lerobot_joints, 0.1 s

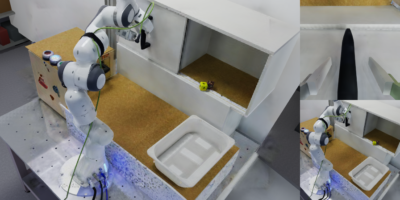R joints 1 -17 17 -101 -7 114 66, 540 168 422, 53 -1 -85, 0 100 -1, 79. Camera -621 -864 1253, 59 48 -65, 67 -74 7
{"j1.pos": 1.4, "j2.pos": -17.2, "j3.pos": 16.9, "j4.pos": -100.8, "j5.pos": -6.7, "j6.pos": 114.0, "j7.pos": 65.5, "grip.pos": 99}

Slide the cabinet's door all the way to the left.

{"j1.pos": 1.7, "j2.pos": -19.6, "j3.pos": 16.4, "j4.pos": -98.8, "j5.pos": -4.9, "j6.pos": 109.6, "j7.pos": 64.8, "grip.pos": 100}
